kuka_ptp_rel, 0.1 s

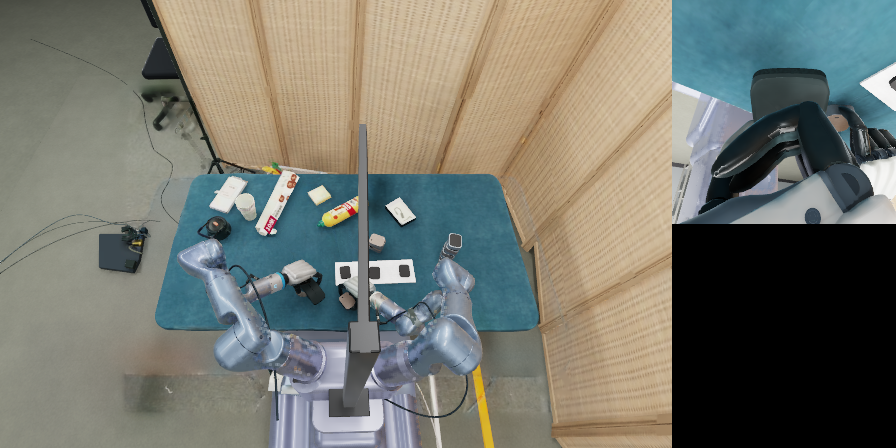R joints 56 -106 -9 -93 -47 66 -23, 265 0 16, -40 52 -76, 79 62 0, 57, tips -25 92 116, -40 139 132, -35 80 77, -48 80 63, -63 77 56. L joints -59 -81 26 -95 77 65 -2, 283 133 81, -43 -40 -81, 68 -73 0, 46, tips 14 95 112, 33 136 133, 34 76 83, 44 79 65, 61 78 58. Camera -173 17 1266, 52 3 -85, 4 -100 -1

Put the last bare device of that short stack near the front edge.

R: GRIP(41.3)
L: GRIP(29.1)
